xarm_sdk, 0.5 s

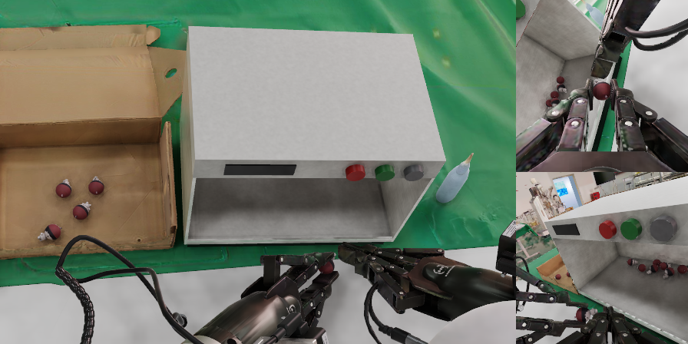R 371 -66 108, 56 70 -44, 65 -70 -30, 0. L 350 -27 117, 63 -64 -43, -72 -27 -64, 18. Camera -3 193 886, 53 -17 -83, -8 -99 14
right.set_servo_cartesian([371.4, -65.9, 108.3, -145.9, -58.2, 12.9])
right.set_gripper_position(0)
left.set_servo_cartesian([349.9, -26.7, 116.8, -124.1, -39.3, -112.2])
left.set_gripper_position(130)

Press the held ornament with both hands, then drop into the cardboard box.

right.set_servo_cartesian([365.2, -52.2, 109.9, -144.7, -57.7, 12.4])
left.set_servo_cartesian([349.9, -26.7, 116.9, -124.1, -39.3, -112.2])
left.set_gripper_position(35)
